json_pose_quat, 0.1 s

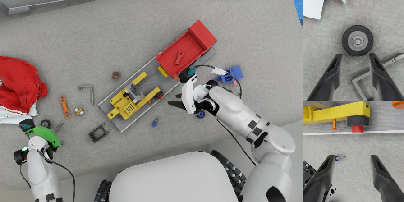R 279 -88 77, 23 60 -76, 42 -77 -48, 35. L 276 321 22, 54 6 -84, 19 -98 4, 27. Camera 204 9 1023, 9 -3 -100, -22 -97 1
{"right": {"position": [0.279, -0.088, 0.077], "rotation": [0.294, -0.923, -0.170, -0.179], "gripper": 0.035}, "left": {"position": [0.276, 0.321, 0.022], "rotation": [0.005, -0.954, -0.097, -0.283], "gripper": 0.027}}

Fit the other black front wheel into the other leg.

{"left": {"rotation": [0.005, -0.954, -0.096, -0.284]}}
